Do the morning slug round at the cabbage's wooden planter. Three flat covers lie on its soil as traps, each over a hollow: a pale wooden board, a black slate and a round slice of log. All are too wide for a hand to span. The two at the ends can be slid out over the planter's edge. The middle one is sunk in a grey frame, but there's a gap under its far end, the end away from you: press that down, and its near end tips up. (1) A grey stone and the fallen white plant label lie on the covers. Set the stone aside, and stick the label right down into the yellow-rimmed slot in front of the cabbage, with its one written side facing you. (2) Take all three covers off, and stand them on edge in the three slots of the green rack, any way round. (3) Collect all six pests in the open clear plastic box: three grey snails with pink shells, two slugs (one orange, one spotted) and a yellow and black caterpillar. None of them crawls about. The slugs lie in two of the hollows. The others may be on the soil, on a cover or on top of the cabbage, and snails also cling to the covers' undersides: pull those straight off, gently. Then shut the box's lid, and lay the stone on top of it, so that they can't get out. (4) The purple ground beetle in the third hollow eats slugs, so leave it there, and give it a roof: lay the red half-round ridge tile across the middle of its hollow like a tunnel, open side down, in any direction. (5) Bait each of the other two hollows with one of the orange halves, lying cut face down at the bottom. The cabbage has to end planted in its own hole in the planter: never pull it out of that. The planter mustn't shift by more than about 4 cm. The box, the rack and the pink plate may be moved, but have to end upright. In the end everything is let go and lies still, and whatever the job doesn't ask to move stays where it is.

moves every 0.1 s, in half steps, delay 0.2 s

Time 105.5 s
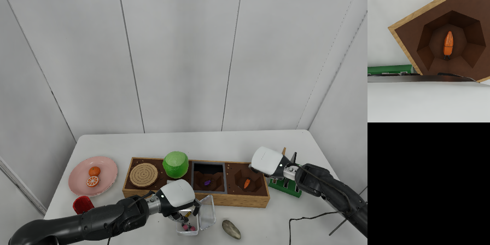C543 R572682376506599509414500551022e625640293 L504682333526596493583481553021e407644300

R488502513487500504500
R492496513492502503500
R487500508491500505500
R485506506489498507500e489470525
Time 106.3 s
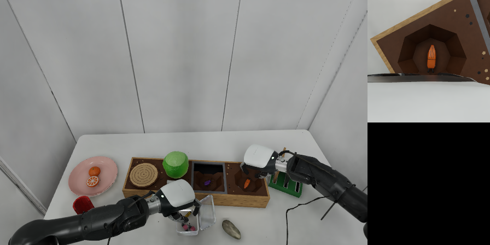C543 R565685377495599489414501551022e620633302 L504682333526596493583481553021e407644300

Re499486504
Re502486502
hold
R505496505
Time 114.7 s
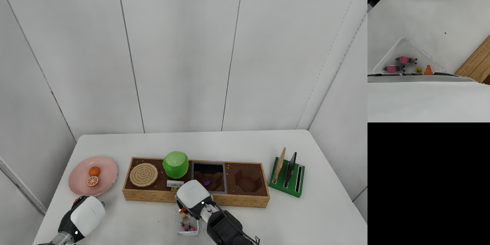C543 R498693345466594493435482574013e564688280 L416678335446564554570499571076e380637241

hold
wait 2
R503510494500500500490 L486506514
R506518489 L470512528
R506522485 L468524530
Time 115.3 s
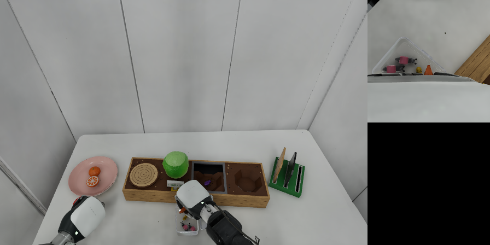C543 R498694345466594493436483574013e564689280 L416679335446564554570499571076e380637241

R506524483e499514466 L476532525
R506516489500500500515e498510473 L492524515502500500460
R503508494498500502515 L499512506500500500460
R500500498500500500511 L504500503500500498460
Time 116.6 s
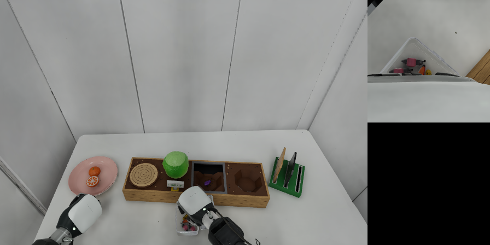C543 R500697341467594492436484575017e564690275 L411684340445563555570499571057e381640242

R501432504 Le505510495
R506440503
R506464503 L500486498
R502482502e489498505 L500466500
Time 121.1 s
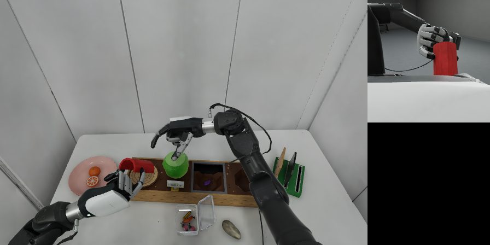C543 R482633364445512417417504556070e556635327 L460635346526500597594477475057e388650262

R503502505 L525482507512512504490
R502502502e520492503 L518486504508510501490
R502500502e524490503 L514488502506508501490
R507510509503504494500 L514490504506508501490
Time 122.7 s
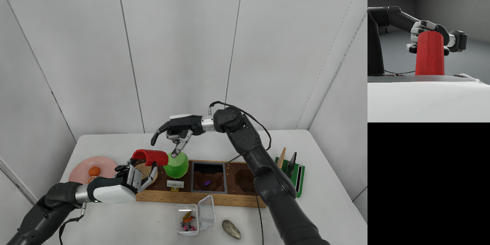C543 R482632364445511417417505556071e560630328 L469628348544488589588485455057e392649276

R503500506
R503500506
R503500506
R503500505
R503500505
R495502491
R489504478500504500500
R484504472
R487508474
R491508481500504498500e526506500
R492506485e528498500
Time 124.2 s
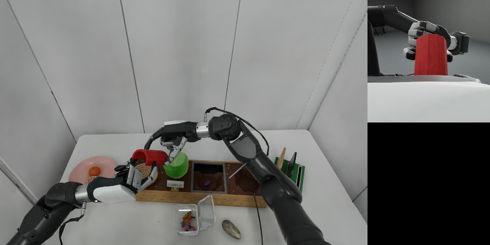C543 R477632357443512419419504558071e564634327 L469628348543488589588485455057e392649276

R493504491e514490502
R497502495500500498460e514488502
R504508503503502494460
R503500506502502498460
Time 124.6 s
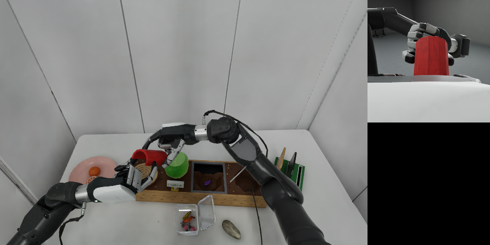C543 R476633354443510419418504558064e565635327 L469628348544488589588485455057e392649276

R505502507500502498460
R505502507500502498460
R503500506500502498460
R503500506
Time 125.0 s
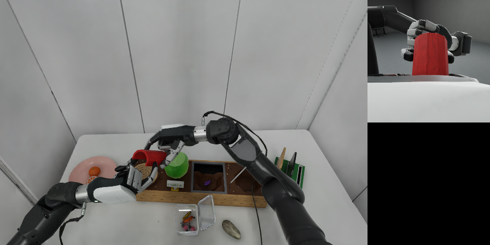C543 R475633354443511418418505557055e566634327 L470628347544488589588485454057e392648276

R503500506
R505500507
R505500507
R505502507
R505502507
R503502506
R505502507
R505502507
R503502506
R503500505
R505502507
R505502507
R505502507 L500500500500500500527
R503502505 L500502500500500500527
R505502507 L500500500500500500521
R503500505 L503500496502502500505
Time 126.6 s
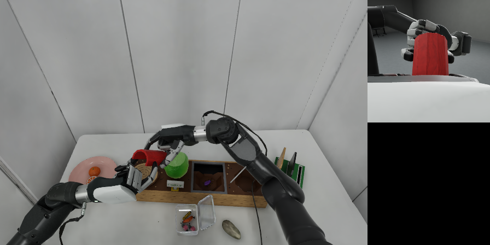C543 R475633354443511418418505557055e566634327 L469628348544488589588485455063e392648276

R501500504 L505500497
L505500495
L505500495
L494502471
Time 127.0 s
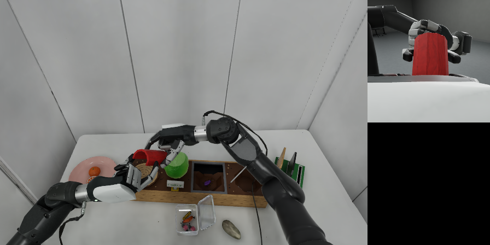C543 R476633354443511419419505558055e566634327 L469628349543488590588485456071e392648275

L485504449
L463520445491498493500
L446534454482492485500
Re514488502 L460534470485494490500
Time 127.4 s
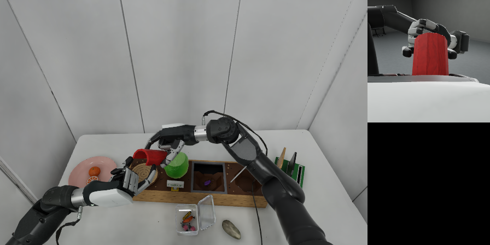C543 R476633355443511419419505558055e566633327 L467628344542487590588484456071e390648271

R510494501511502506490e528492500 L459542488482492487500
R520492503525502509490 L451540503477488479500
R528486502531500512490 L440548510475484474500e510538453
R529486498532500515490 L440556508475484476500e515542452
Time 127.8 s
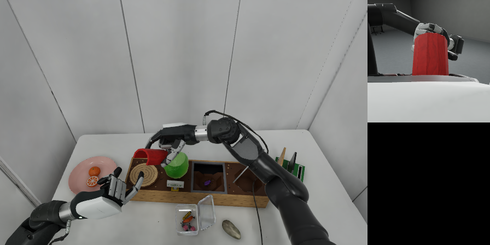C543 R477633355442514420419501559055e569633327 L457633341535493593589470464071e387650261

R520492499523500511490 L464542501480490481500
R521490497523500511490 L464544497482490481500
R520488499528500514490 L454544498481486479500
R518486498522500513490 L460536499484488484500
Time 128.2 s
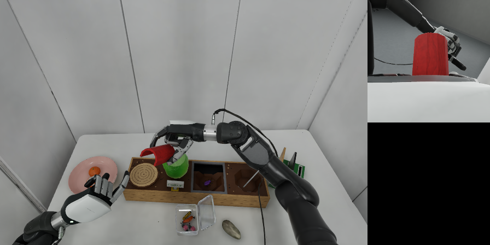C543 R481630356440525424420484558055e575635326 L447641344524502597587455479071e389655254

R522488499524500513490e532508490 L468534496487492488500
R524486499532500515490e536512489 L468530498488490486500e516526474
R531484498536500515490 L480518497493494491500e517526482
R533484498536500517490 L497514494497500494500
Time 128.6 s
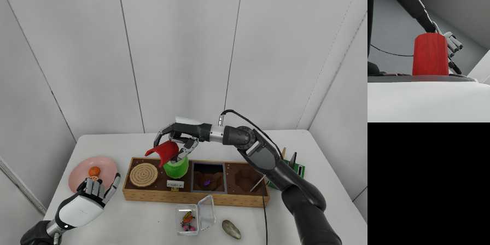C543 R485627356437533429422467553055e580638324 L439647344517510598583445491071e390657249

R533484498536500517490 L507506495
R532484500536502519490 L507500495
R534490501536504515490 L509498495
R538494499537506511490 L509498495
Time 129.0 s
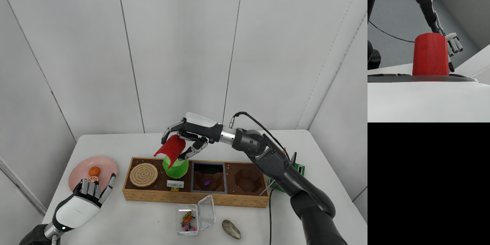C543 R491625357433543440427446543055e586641321 L436649345514512598581442495071e391660247

R542510500532514500490 L509498495
R544522500527522492490 L509498495
R545534498522526485490 L509498495
R543538496519526482490e545522466 L507498495
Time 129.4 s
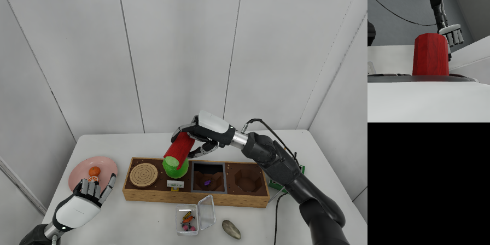C543 R498625358428555458432435533055e593644317 L436649345514512598581442495071e392660247

R539540495517528482490e541522467 L505500497
R537540495517528482490
R537544493517526480490
R537544493515526480490
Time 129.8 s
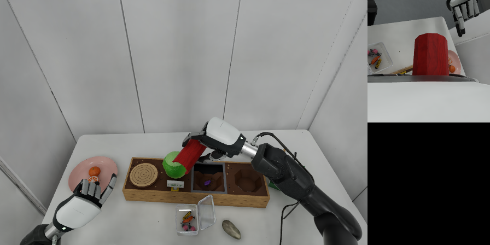C543 R506633360429568481431439539055e601648311 L437649344515512598581441494071e392660247

R535550497508530483490
R533556498502534486490
R522558499491532493490e481556475
R514558500482532500490e463566479
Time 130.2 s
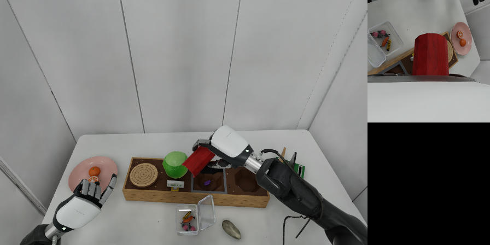C543 R514641362438578504433444548055e605651306 L437649344515511598581442494071e392660247

R506550503477530507490
R503546505475530509490
R501544508474530511490e389598469
R499544506474532513490
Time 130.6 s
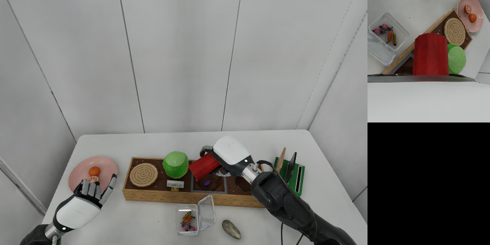C543 R519652365443581510445453568055e599662303 L437649344515511598581442494071e392660247

R499546506474530513490
R499546508474530513490
R502546512474532511490e393542473
R501548510474532511490e393532473
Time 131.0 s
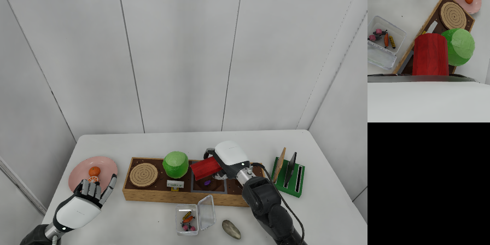C543 R521660368442580511464462585055e580675298 L437649344515511598581442494071e392660247

R497548510474530511490
R499548510474530511490
R501546510477528509490e414506482
R499540508481524509490e420502483
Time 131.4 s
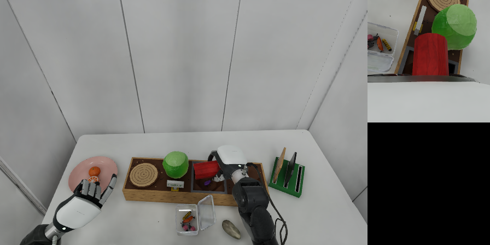C543 R524669371441580512487475596055e562681294 L437649344516511598581442494071e392660247

R493534505483518508490
R494528501489510505490
R494522499495504503490e458504480
R498518500e455504476
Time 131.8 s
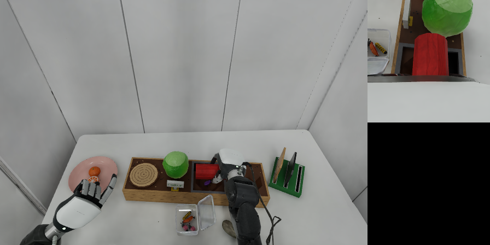C543 R525676373440579512503487599055e550681292 L437649344516511598581442494072e392660247

R494520497
R496522497495502503490
R500520498e468500484
R498514500e462498483
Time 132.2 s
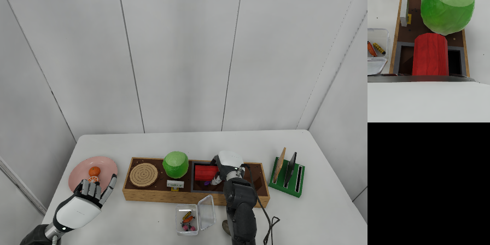C543 R524679373439579512505488599055e544682289 L437649344516511598581442494072e392660247

R494508497
R494504497
hold
hold
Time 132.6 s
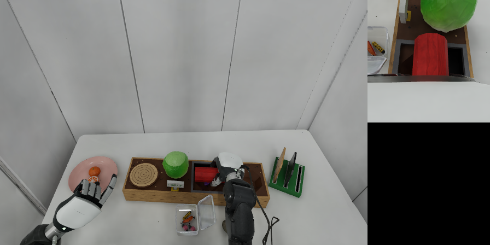C543 R525681373439578512505489599055e540682287 L437649344516511598581442494072e392660247

hold
R496510499 L516508514491494491475
R496520499 L530518528482490481475
R494530497 L545524538477488473488
R495530495 L551524541478488471500
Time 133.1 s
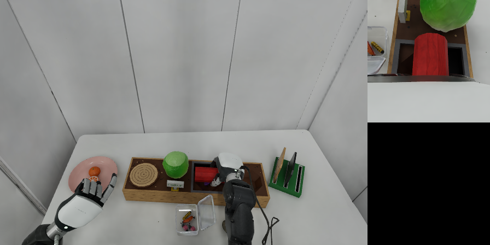C543 R525682373439578513506488599055e539682286 L438650346513514598579439498058e393662248

R493520495498500500514e486502486 L553522542478488469500
R495510495498500500514e485500492 L555520542476488466500
R494504497500500502513 L555520544476488466500
R498502500500500500505 L555518544478488467500
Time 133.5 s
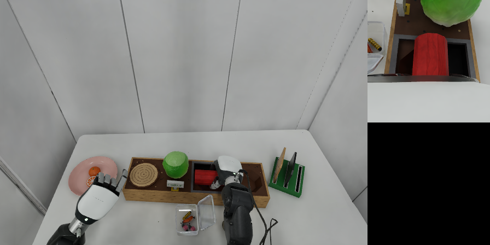C543 R524686373439579513506489599055e539683284 L446656354508529595567428517051e401670251

L553516544478486467500
L553518544476486466500
L555516544476488466500e594550535
L557516544478488467500e602546536
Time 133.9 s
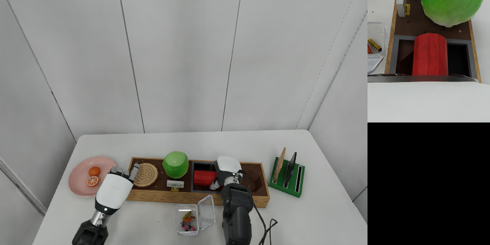C543 R524686373439578513506489599057e538683283 L454661362505544590549421536051e412679257

R500476498 L559518544479486465500
R500452500 L556520546476486466500
R500426502506496501500 L551518543478488471500
R499410506514494500500 L549514539481490473500e599518532
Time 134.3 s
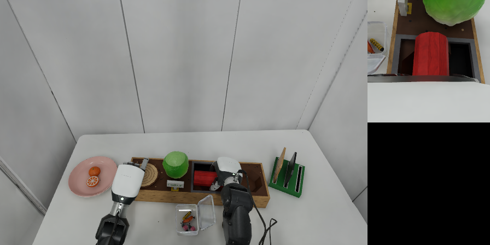C543 R524686372440579511506491599057e537682284 L463666370507556582529420552051e428686263

R501420506514496498500 L542512532485492478500e596514523
R503430508521492495500 L542514530485492476500
R503440508523488493500 L541516528485494478500
R505450509523488493500 L535514527486494482500
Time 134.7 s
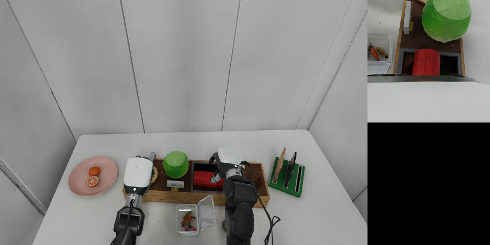C543 R523672373440579514502484599057e537679289 L470669376511564576513424563051e444689269

R507468507515494496500 L520506517491496489500e559500512
R507478511511490493500 L509500509497498494500e546502502
R504482517512484489500 L506500503
R509482519512484487500 L506504501
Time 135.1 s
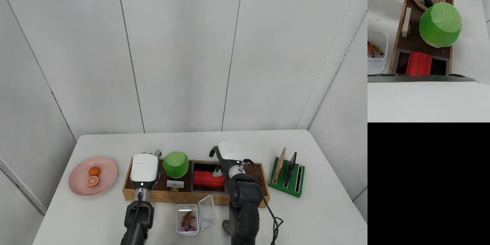C543 R523665374441579519495473596057e541679292 L474671380514568572504427568051e453689272

R510490515507488491500
R509500511507492493500e543504510
R505508509507494495500e542508502 L498504500
R505516505505494495500
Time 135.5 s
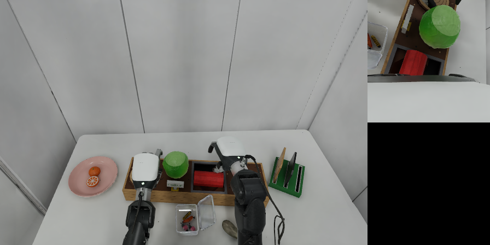C543 R524662377444581518483467593057e547679294 L476671380516568572503427569051e456689272

R505520505503492494500 Le512500500
R506514503501494496500 Le514500500
R506508501
R504502501
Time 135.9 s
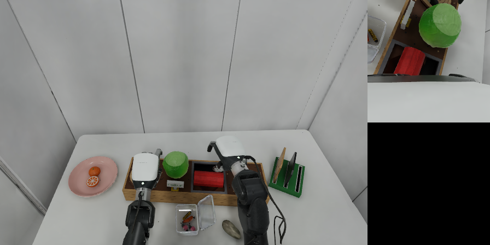C543 R524663378445582519478464591057e552680295 L475671380515568572504427568051e457689272

hold
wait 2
L506520501
L512540502
L510550499
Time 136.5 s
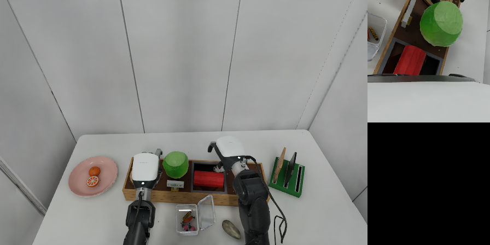C543 R524664378446582518477465591057e553680295 L476671380515568572503427568051e458689271

L502546498
L484528500
L469516502
L459512503
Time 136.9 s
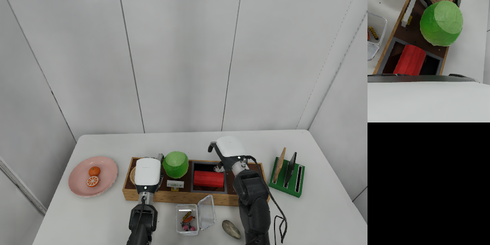C543 R524664378446582518477465591057e553680295 L477678381515568572503427568051e459690270

L445514503
L441514502
L439514502495496503500
L466494501496496501500
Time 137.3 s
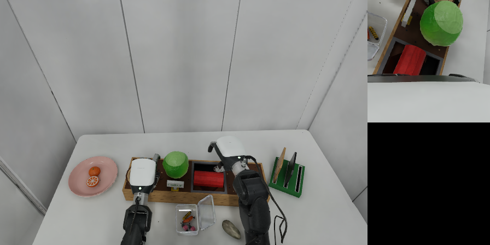C543 R524664378446582518477465591057e553680295 L472678381517567572504426567051e455690269

L494470499
L499440504501504506490
L495422507505508511490
L474426517509512523495
